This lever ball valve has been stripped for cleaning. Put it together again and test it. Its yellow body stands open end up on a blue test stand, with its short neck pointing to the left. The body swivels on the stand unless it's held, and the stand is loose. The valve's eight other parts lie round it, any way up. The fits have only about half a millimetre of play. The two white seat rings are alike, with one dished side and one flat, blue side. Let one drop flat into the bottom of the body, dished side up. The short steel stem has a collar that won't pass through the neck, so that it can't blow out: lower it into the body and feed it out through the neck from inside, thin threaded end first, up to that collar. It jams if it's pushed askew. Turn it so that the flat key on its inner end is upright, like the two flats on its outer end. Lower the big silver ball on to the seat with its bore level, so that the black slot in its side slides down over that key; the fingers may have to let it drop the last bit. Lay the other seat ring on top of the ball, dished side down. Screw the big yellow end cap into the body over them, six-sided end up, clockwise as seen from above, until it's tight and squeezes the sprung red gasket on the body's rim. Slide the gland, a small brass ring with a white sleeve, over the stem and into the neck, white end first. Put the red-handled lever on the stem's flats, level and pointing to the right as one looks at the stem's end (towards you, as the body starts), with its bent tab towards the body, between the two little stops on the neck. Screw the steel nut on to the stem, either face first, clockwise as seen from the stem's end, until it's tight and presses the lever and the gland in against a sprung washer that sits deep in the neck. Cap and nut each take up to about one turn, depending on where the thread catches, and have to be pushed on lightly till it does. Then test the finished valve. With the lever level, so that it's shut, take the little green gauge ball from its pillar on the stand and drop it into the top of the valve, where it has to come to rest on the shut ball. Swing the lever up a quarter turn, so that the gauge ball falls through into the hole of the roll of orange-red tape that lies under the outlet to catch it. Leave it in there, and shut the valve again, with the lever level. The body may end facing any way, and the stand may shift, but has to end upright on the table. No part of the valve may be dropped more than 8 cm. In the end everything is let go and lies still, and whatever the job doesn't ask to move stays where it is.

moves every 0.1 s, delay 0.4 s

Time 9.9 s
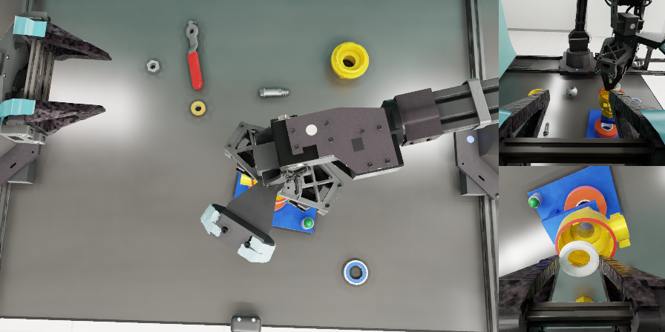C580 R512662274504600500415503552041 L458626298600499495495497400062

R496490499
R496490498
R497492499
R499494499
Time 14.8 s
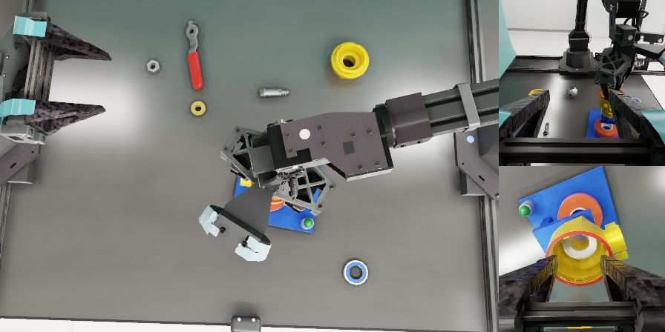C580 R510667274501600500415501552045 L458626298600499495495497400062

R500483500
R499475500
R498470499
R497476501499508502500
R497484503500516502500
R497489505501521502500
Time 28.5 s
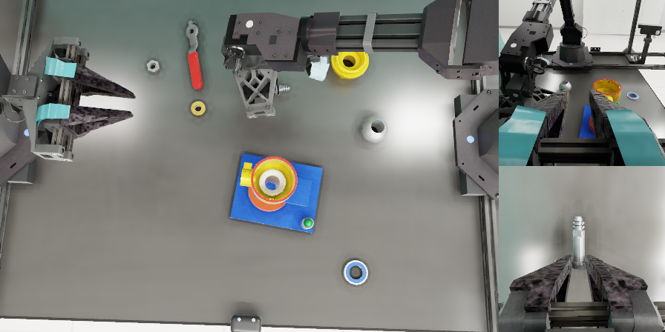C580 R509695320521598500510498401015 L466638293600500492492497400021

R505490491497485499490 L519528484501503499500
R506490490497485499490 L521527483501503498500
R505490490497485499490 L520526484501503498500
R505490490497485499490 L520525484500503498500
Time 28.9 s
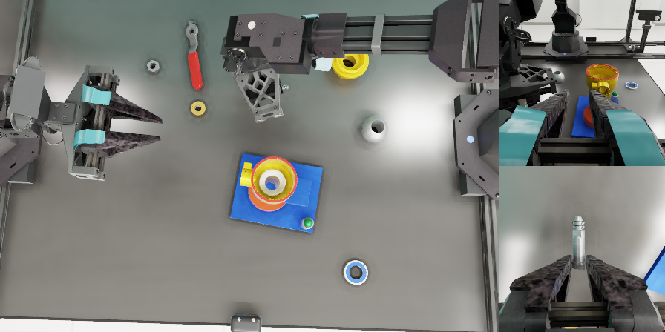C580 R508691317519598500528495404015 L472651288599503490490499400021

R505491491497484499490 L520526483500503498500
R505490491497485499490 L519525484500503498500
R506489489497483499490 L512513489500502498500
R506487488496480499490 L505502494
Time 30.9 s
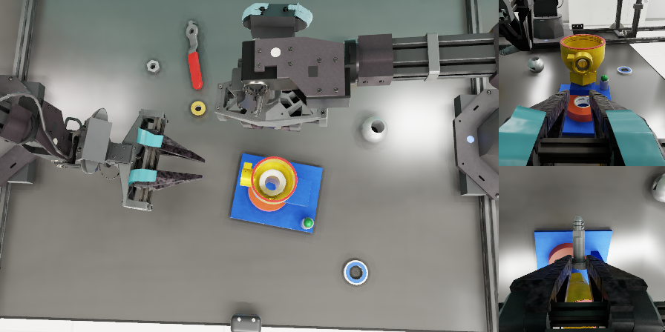C580 R513666295519598498598481497015 L484669279599502485485500401021

R501482487496478501490
R501482487496478501490
R501482487496478501490
R500482487496478501490
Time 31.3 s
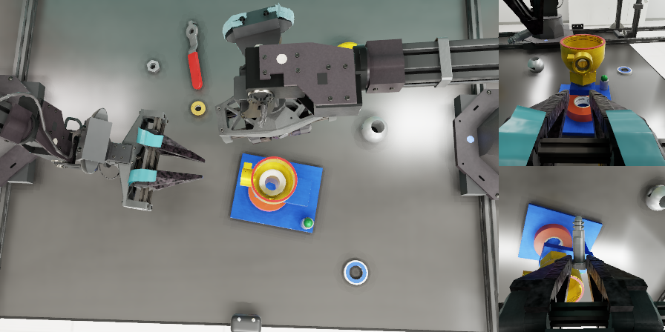C580 R514660290519598498595482524015 L484669279599502485485500401021

R500482487495478501490
R501481486495477501490
R501486487496478501490
R502490487496478501490
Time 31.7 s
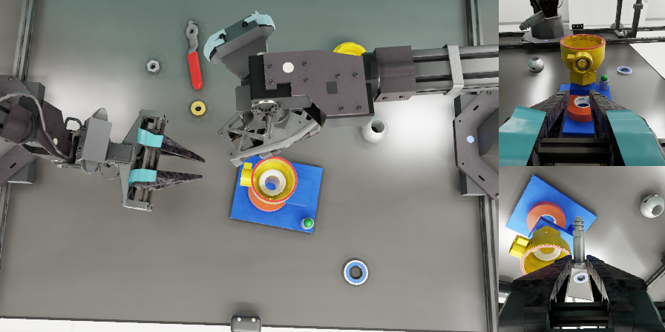C580 R515654285519598498585484550015 L484669279599502485485500401021

R501499489495478501490
R502505490495478501490
R503509491495478501490
R504513491496478501490
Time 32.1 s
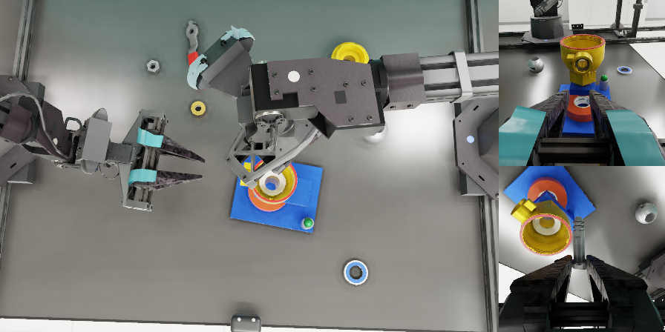C580 R516650281520598498568488572015 L484669279599502485485500401021

R503511493497485500490
R503510494498487500490
R503510496498487500490
R503511495497486500490
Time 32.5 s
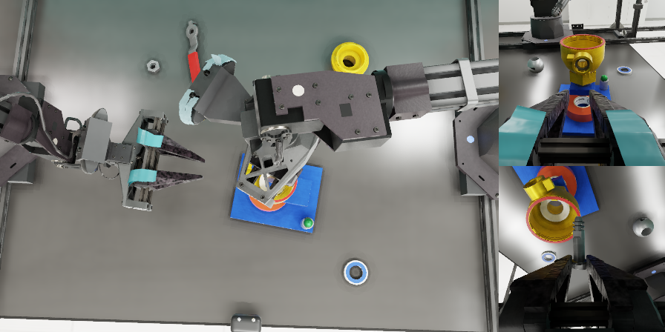C580 R517652278519598497546494589015 L484669279599502485485500401021

R502508497498491500490
R502507496498492500490
R502508496498490500490
R503509495498488500490
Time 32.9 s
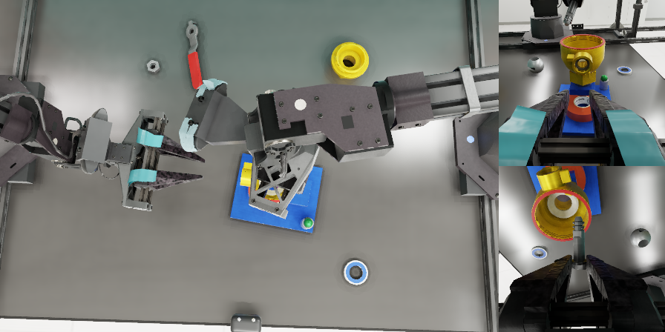C580 R518654276519598497531497595015 L484669279599502485485500401021

R503509495498489500490
R502506497498493500490
R501504499499497499490
R501503500
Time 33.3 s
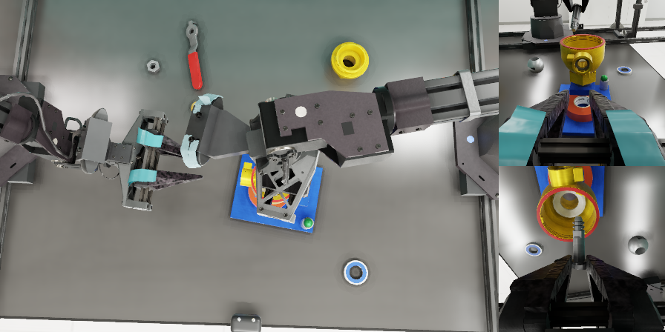C580 R518656275519598497520499598015 L484669279599502485485500401021

R500502501
R500503501
R500502501
R500502501
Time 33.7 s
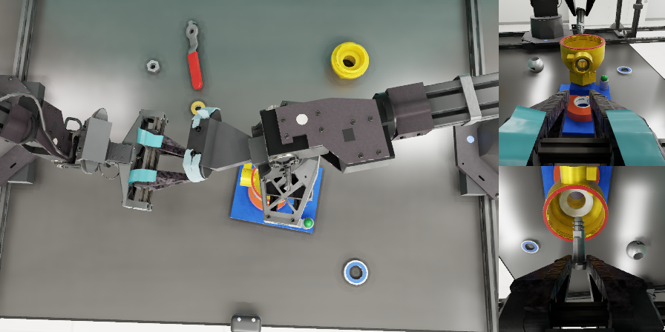C580 R519657274520598497515500599015 L484669279599502485485500401021

R500502501
R500502500
R500502501
R500502501
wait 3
R497506500
R495511500
R496510500
R496512500
R495513500
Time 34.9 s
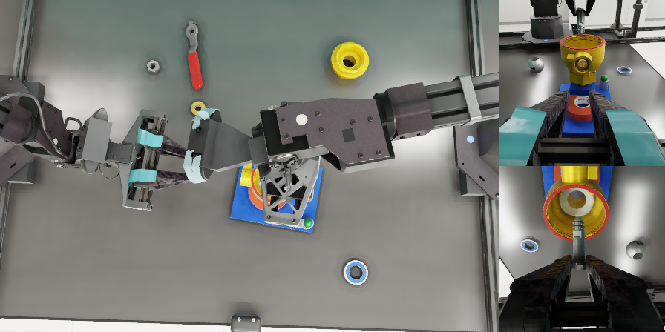C580 R519657274520598497514500599015 L484669279599502485485500401021

R495513500
R496510501
R497509501
R496510501
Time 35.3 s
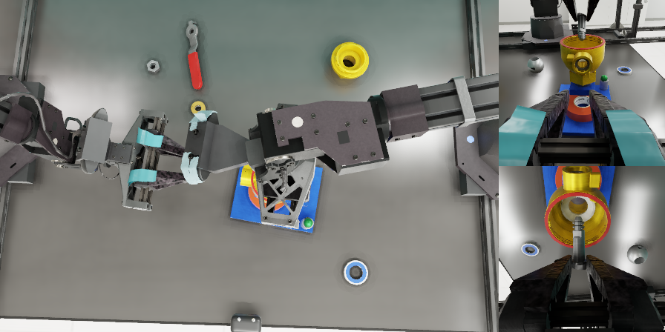C580 R517660273519598497514501599015 L484669279599502485485500401021

R495512501
R496511501
R497508502
R498506502
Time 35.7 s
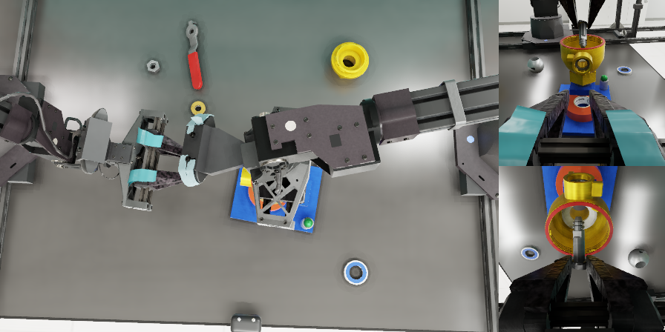C580 R516662273519598497514501599015 L484669279599502485485500401021

R498504502
R499503502
R499503502
R499502502
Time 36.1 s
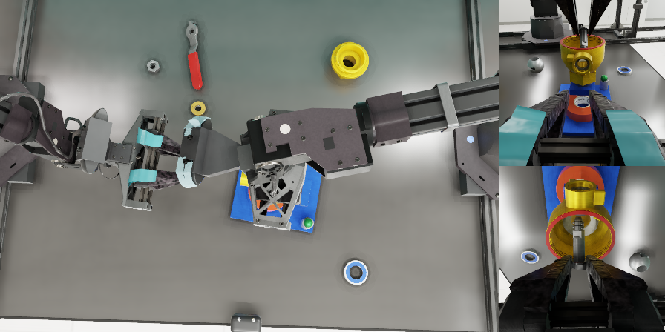C580 R516664273519598497514501599015 L484669279599502485485500401021

hold
hold
hold
hold
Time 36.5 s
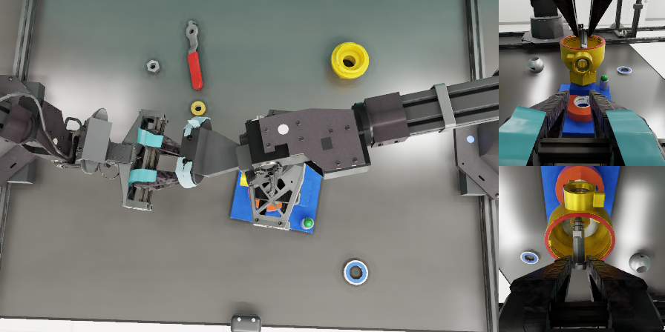C580 R515665273520598497514500599015 L484669279599502485485500401021

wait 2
R498500500500500502490
R497500500
R496500500501500504490
R496500500501500504490
R497500500501500504490
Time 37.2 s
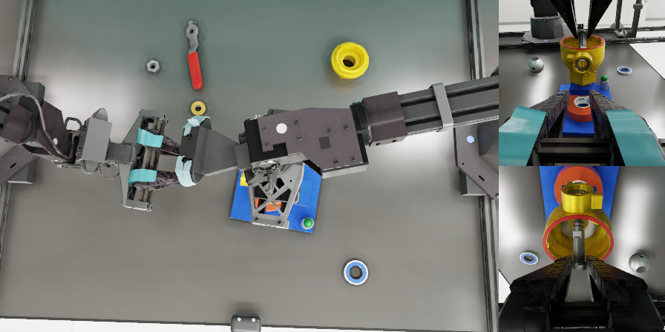C580 R515665274520598497515500599015 L484669279599502485485500401021

R498499499500501504490
R499498499
R501497499
R502497499
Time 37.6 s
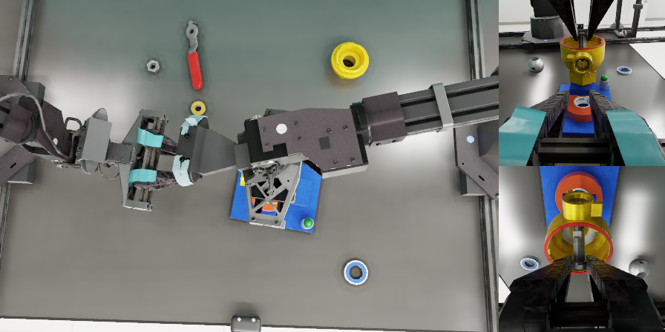C580 R513666274516599497515500599015 L484669279599502485485500401021

R502496499
R502496499
R502496499
R501497499
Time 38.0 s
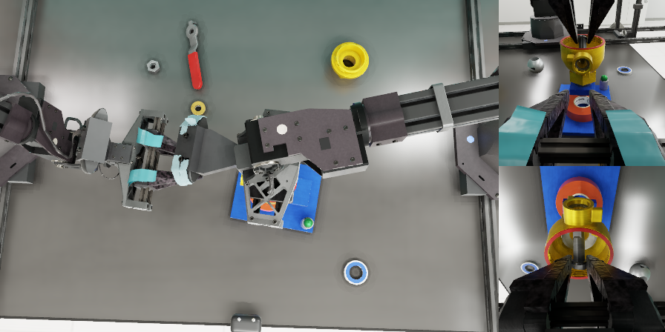C580 R513666274515599497515501599015 L484669279599502485485500401021

R501496499
R500497499
hold
R500498500
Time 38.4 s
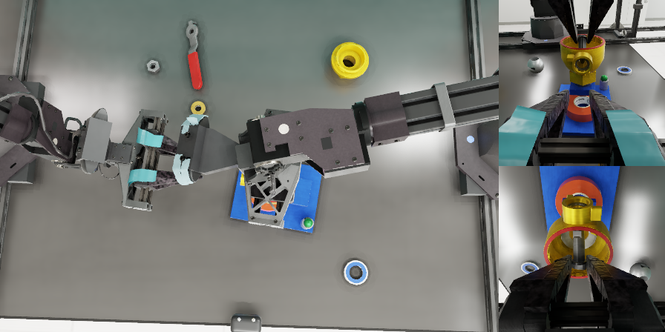C580 R513666274514599497516501599015 L484669279599502485485500401021

R500498500
hold
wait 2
R499501500501499503490
R499502500501499507490
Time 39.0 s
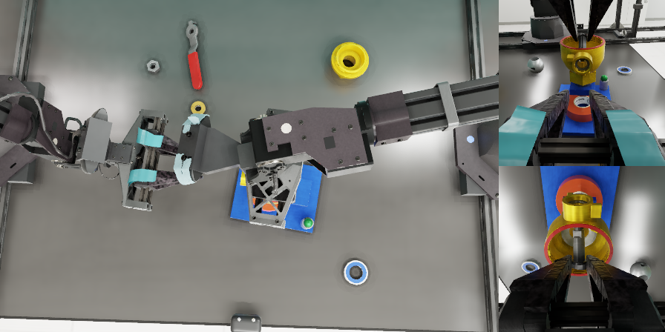C580 R513666274514599497516501599015 L484669279599502485485500401021

R499503501502500509490
R499504500502500510490
R499504500502500510490
R499504501501500511490
R499504501501500510490
R499504500501500510490
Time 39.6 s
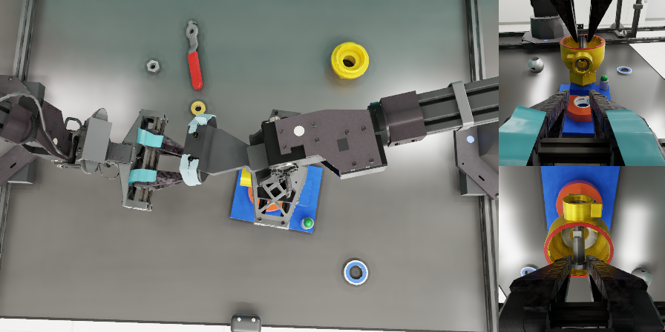C580 R513667274505600498515501599015 L484669279599502485485500401021

R499504501502500510490
R499505501502500510490
R499503501502500507490
R499503501501500503490
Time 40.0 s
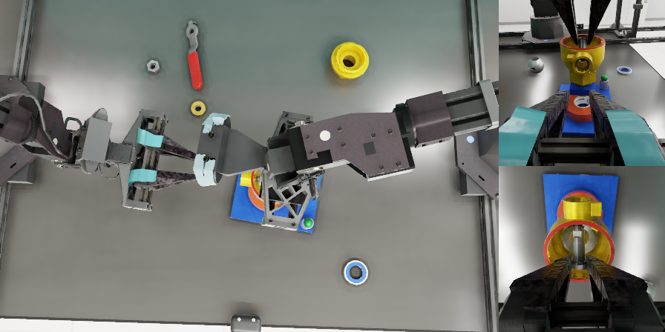C580 R513668274493600500515501599015 L484669279599502485485500401021

R498502501
R498503501
R499503501
R499503501
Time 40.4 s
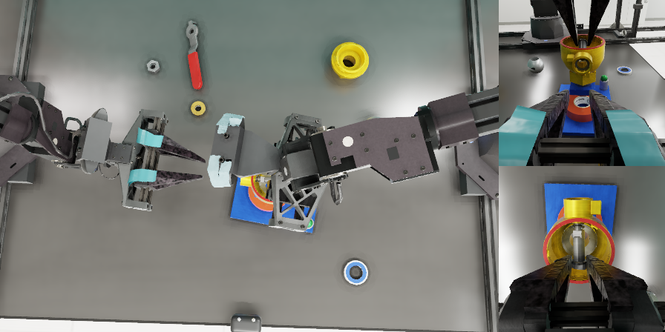C580 R513668274484599501515501599015 L484669279599502485485500401021

R499503501
R499502500
R499502500
R499502501
R499502500
R499502500
R499502501
R499502500
R498503500500500501490 L508500498
R498504500500500502490 L515499497
R498504501501500503490 L521499496
R498503501501501503490 L521500496
L516503498
R502501501500500501490 L514503499
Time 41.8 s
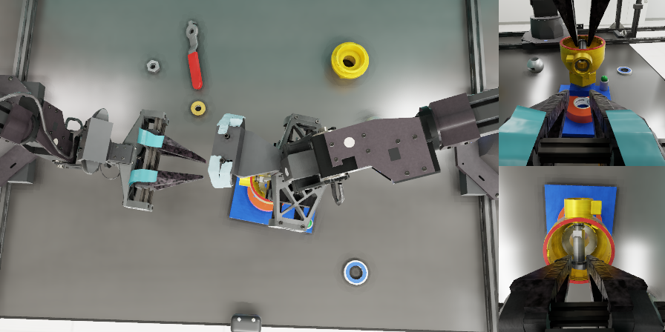C580 R513669274482598501515501599015 L486668278599501485485500401021

R503500500 L513503500
R503501500501499500490 L513502500
R503500500501500501490 L512503501
R503500501 L510503502
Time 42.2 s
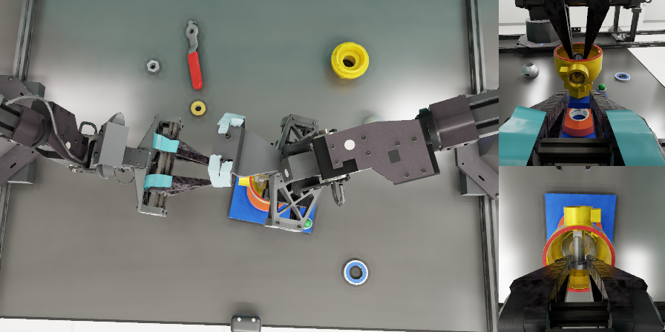C580 R511670274478598502516501599015 L491668276599501484484499401021

R503500500500500501490 L507503503
R502501501500499502490 L505502503
R500501501501500503490 L504503502
R499502501501500503490 L504503503
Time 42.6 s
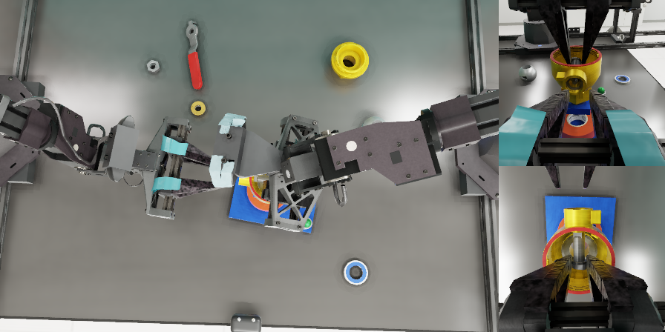C580 R511670274476597503516501599015 L494668275599501484484499401021

R500502501501500503490 L503502502
R499501500501500504490 L502501502
hold
R502501501
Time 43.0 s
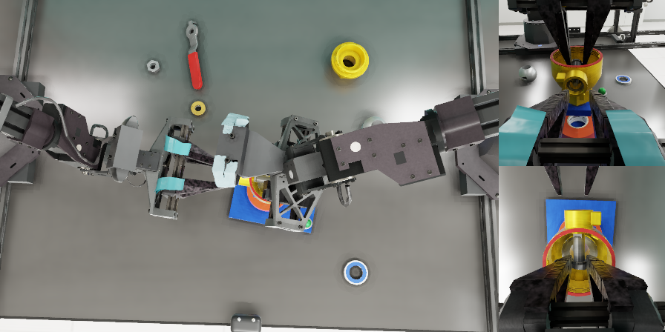C580 R510670274473596503516501599015 L495668276599501484484500401021

R503501501
R503500501
R503500500
R502500501
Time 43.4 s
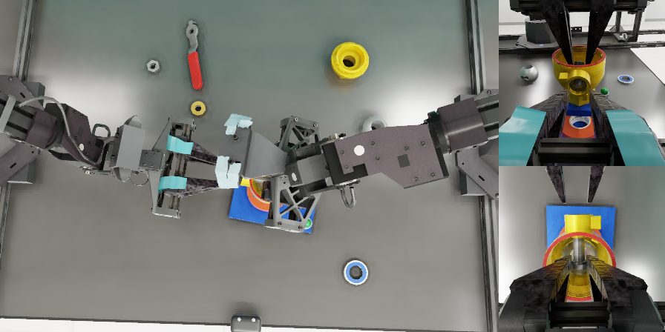C580 R509670274469595504516501599015 L495668276599502485485500401021

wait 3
R499500500 L501500500
R498501500 L503499500
R497501501500500501490 L505500500
R497501501 L506499501
R495502501 L506500501
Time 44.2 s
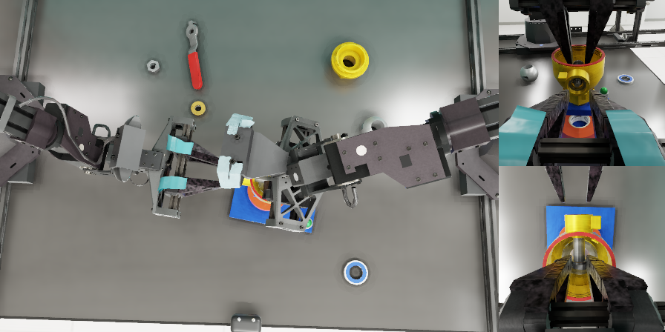C580 R509670274469595504516501599015 L495669276599502485485500401021

R495502501 L506499501
R493501501 L504499501
R493502501
R493502502
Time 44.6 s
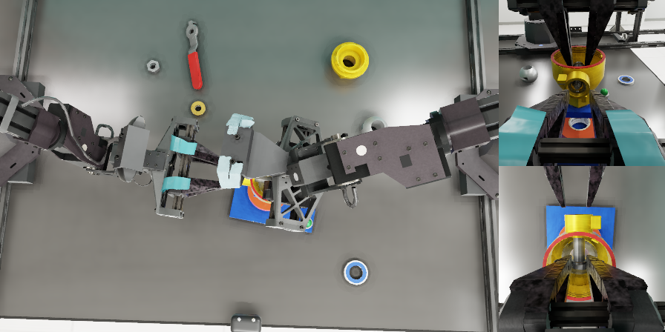C580 R509670274469595504516501599015 L497668276599502485485500401021

R493502502
R493502502
R493502502
R493502502
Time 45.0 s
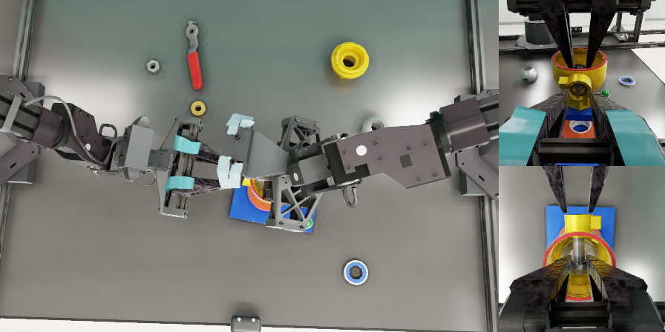C580 R509670274469595504516501599015 L498668276599502485485500401021

R494501501
R495501501
R497501501
hold
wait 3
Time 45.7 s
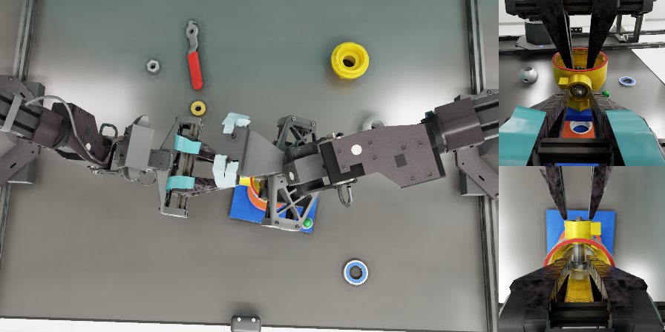C580 R508670275468595504516501599015 L498668276599502485485500401021

R499501500
R498501500500499501490
R497501500
R498501501
R498500500
R497500500
hold
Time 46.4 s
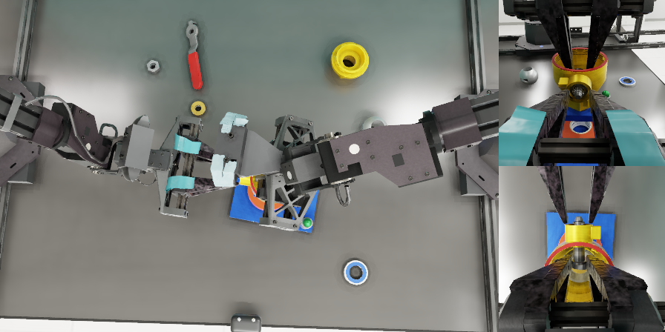C580 R507670275467594504515501599015 L498668276599502485485500401021

hold
hold
hold
hold
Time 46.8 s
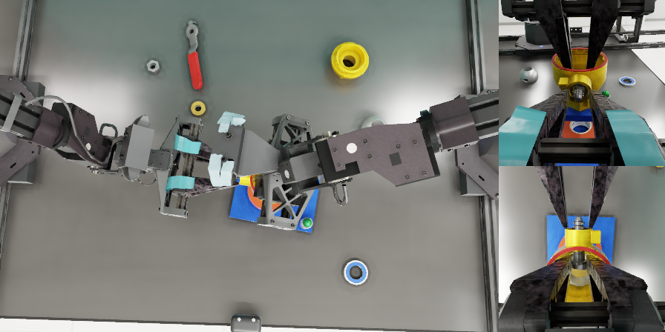C580 R506670275467594504515501599015 L498668276599502485485500401021

hold
L500500500500501500479
L500500500500501500479
L500500500500500500490
L499500500500500500490
L500500500500500500490
hold
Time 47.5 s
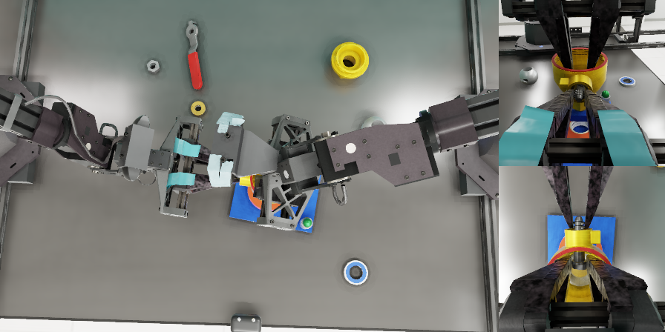C580 R506670275468595504515501599015 L498668276599502484484500401011

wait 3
R500501500500500500514
hold
hold
R500500500500500500496
hold
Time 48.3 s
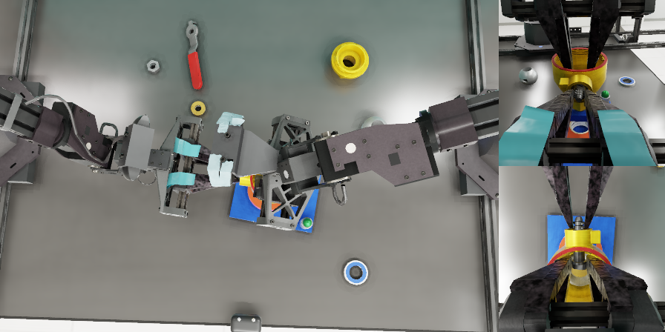C580 R506671275468595504515501599015 L498668276599502484484500401011

hold
hold
hold
hold
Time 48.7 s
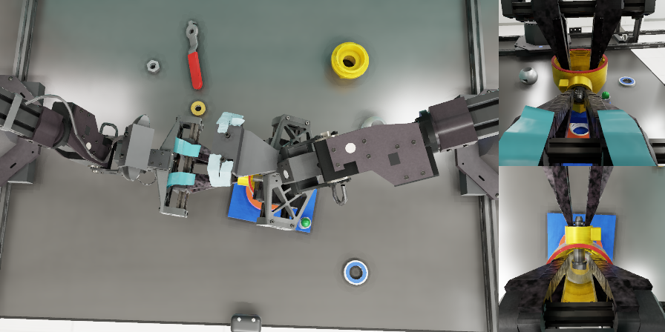C580 R506671275468595504515501599018 L498668276599502484484500401011

R501492500
R502485500
R504474500 L499500500508500499490
R504463499 L498500500516500498490
R517465503498496507500 L497501499519500497490
R529472507496492512500 L497501499518500498490
R533483508496491513500 L497501500515500498490
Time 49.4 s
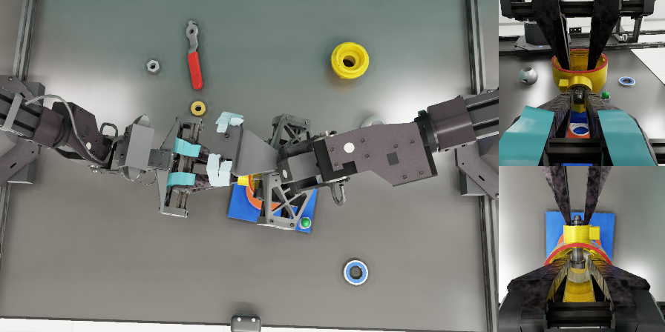C580 R507670275470595504515500599018 L498668276599502484484503401011

R536492510496491512500 L496501500515500498490
R539497511495490512500 L495501500516500498490
R536497510495491511500 L495501500514500499490
R534505511495492511500 L496501500513500499490
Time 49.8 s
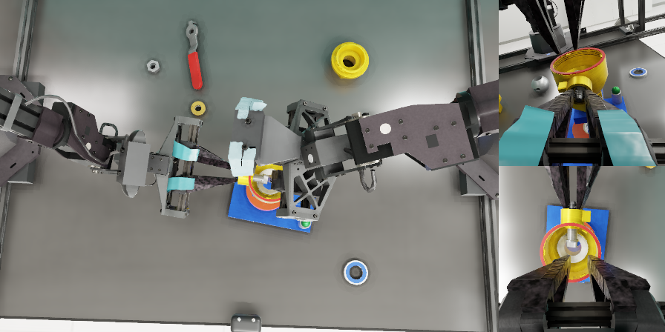C580 R513661278461592500508504600018 L498668276599502484484525405011

R534513513495491510500 L495501499514500499490
R533516514495491510500 L495501500514500499490
R532518515494493510500 L495501500514500499490
R531521514493493510500 L495500500514500498490
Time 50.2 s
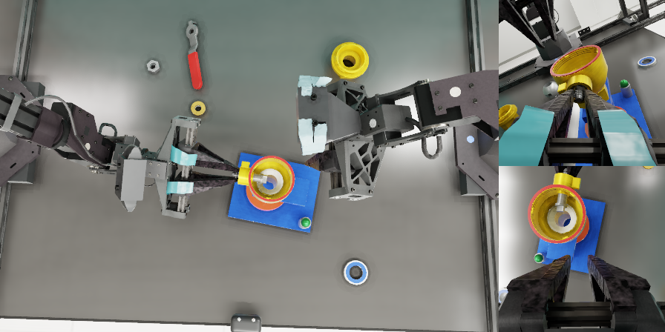C580 R525661283449586491495508600018 L498668276599502484485543411011

R531523515493494509500 L495501500514500498490
R531523516492495509540 L494501500514500499490
R532524515491495509540 L495501499514500499490
R532523513491494509531 L495501500514500499490
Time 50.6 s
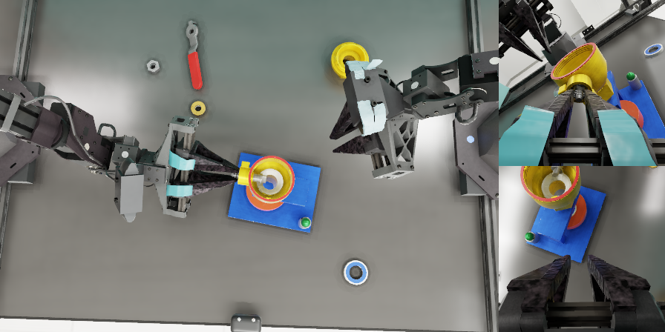C580 R535666289440578480479509597018 L497668276599502484486559420011

R531523513490494509512 L495501500514500499490
R531523511490493508500 L495501500515500499490
R529522510490493507500 L494502500513500499490
R521515503491495505500 L494501500509500500490
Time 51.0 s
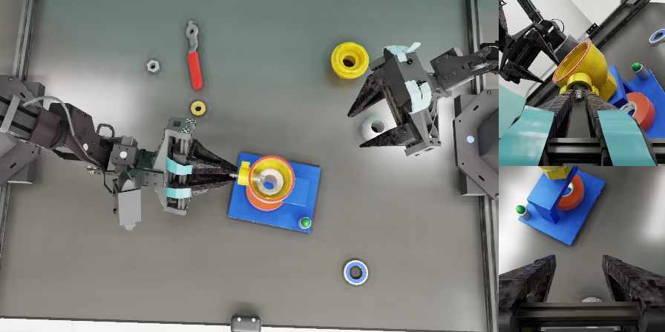C580 R546673296433568471468508594058 L497669276599502485488573432011

R518512500492496504500 L495501500507500500490
R516512498493495504500 L495501499507500500490
R516512499493496504500 L495501500506500500490
R514510498493496503500 L496501499505500500490
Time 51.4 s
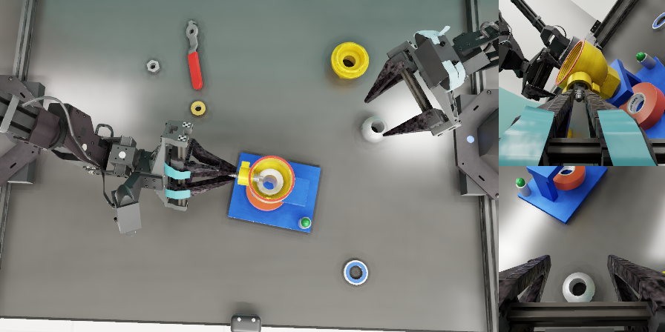C580 R555679303429560463459508591061 L496669276599502485490583445011

R512508495493497502500 L496501500504500500490
R510506494494497502500 L496501500503500500490
R509505494494497502500 L496502500503500500490
R508505494494497502500 L496502500503500500490
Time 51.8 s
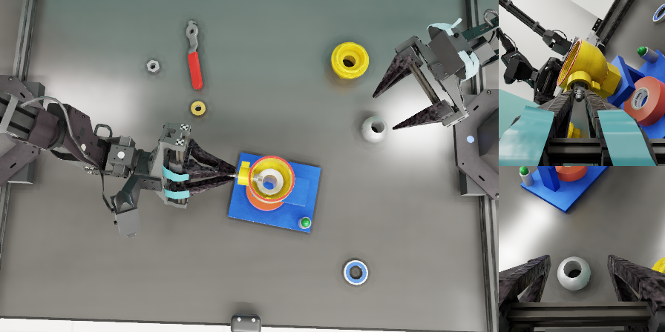C580 R559683306428555458454508589061 L496669276599502485491587452011

R507504495495497502500 L496501500503500500490
R506503496495498503500 L496501500503500500490
R503501495496498502500 L496502500
R501500494496499501500 L497501500
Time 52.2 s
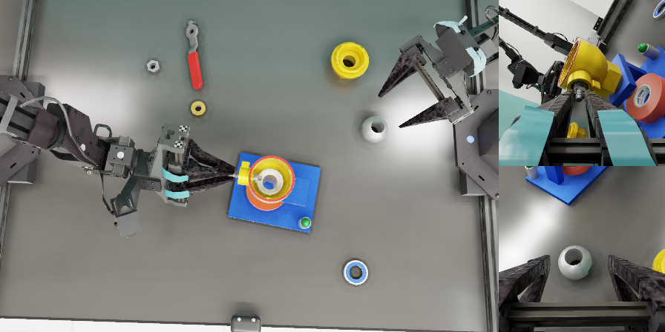C580 R562685307428552455452509587061 L496669276599502485492589456011

R500499493497499501500 L497501500
R500498493497499501500 L497501500
R500498494497499501500 L497501499
R500498493496499501500 L498501500
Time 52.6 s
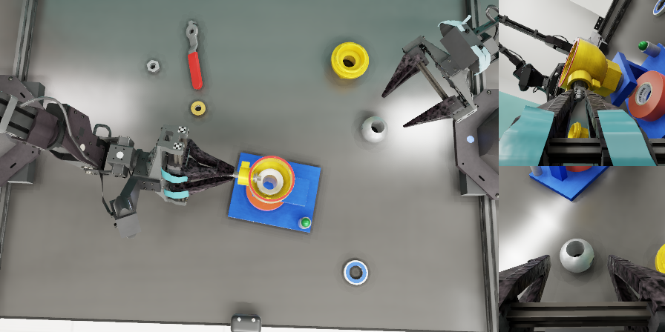C580 R564686307428551453450509586061 L495669276599502485492591458011

R500499494497499500500
R500500496
R500500496
R500500497
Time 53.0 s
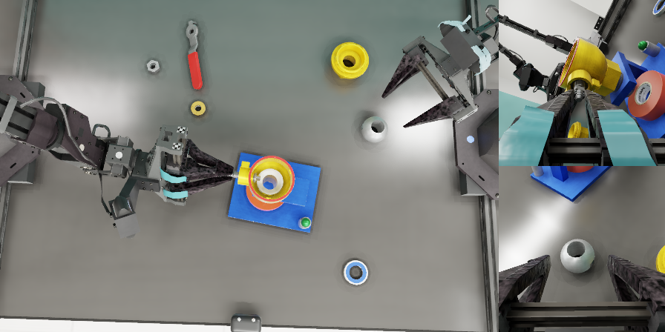C580 R564686307428550452450510586061 L495669276599501485492590458011

R500500498
hold
hold
hold
R496510496
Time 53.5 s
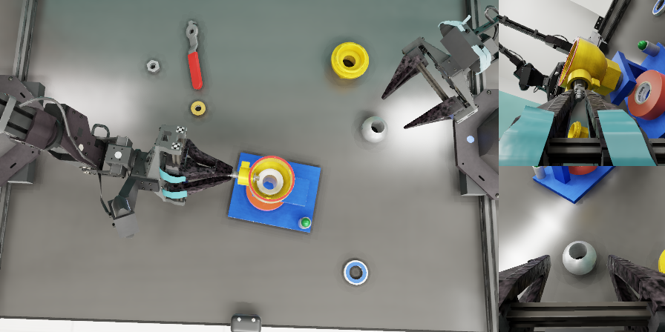C580 R564686306428549451449510586061 L495669276599502485492590458011

R493518494
R495517493
R495516494
R496515495
R496515494
R497511495
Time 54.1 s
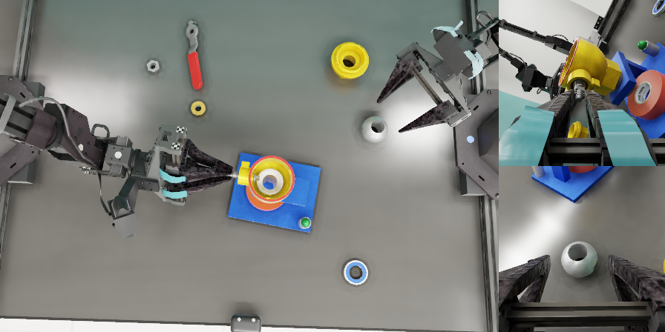C580 R562690305428549451449511585061 L495669276599502485492590458011

R498509496
R498508496
R498508496
R498508496
